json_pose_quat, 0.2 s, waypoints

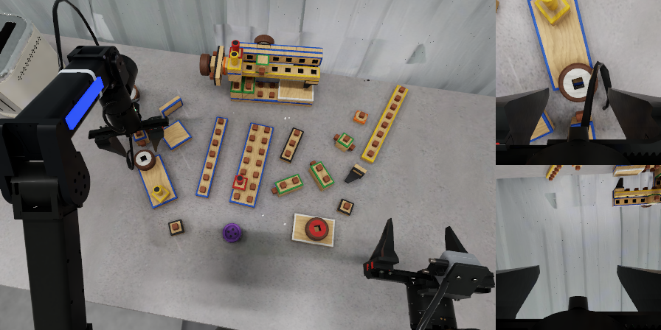R 246 -264 251, 99 -4 -12, 5 100 6, 92. L 426 280 62, -26 -7 -96, -27 96 0, 69. Camera 134 1 757, 37 3 -93, 8 -100 0
{"right": {"position": [0.246, -0.264, 0.251], "rotation": [0.664, 0.037, 0.747, 0.004], "gripper": 0.092}, "left": {"position": [0.426, 0.280, 0.062], "rotation": [0.136, 0.135, -0.981, 0.017], "gripper": 0.069}}

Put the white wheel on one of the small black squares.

{"left": {"position": [0.424, 0.279, 0.050], "rotation": [0.137, 0.139, -0.981, 0.017], "gripper": 0.070}}
